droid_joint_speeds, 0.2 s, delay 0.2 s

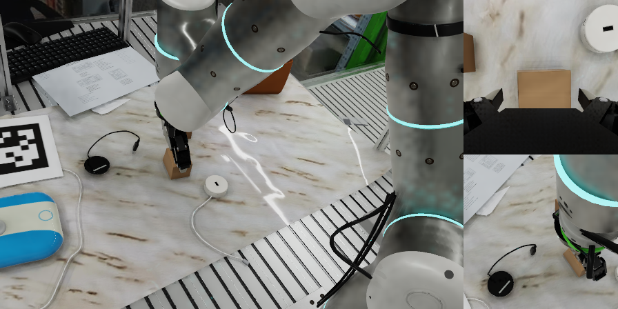R joints 30 -31 -14 122 -3 62 119, 565 13 42, -4 -21 -98, -98 20 0, 88. Camera -33 464 831, 49 -52 -70, -54 -81 23

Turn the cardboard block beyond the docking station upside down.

[0.30, -0.16, -0.19, -0.10, -0.21, -0.21, 0.32, 0.06]
